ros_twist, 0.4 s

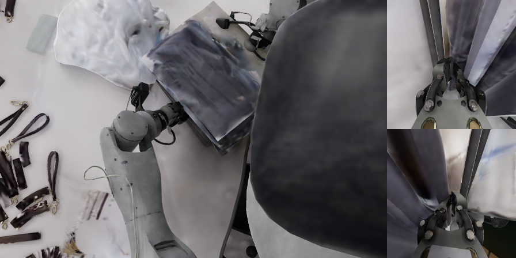R 204 -324 88, 41 56 -72, -42 -59 -69, 0. L 310 -171 84, -39 -59 -71, -38 -59 71, 0. Camera 217 62 944, 6 -21 -98, -96 -27 0

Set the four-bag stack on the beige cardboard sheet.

right_twist: {linear: {x: 0.001, y: 0.000, z: -0.001}, angular: {x: -0.01, y: 0.00, z: -0.01}}
right_gripper: {position: 0.000}
left_twist: {linear: {x: -0.002, y: -0.004, z: -0.001}, angular: {x: 0.00, y: 0.01, z: 0.00}}
left_gripper: {position: 0.000}
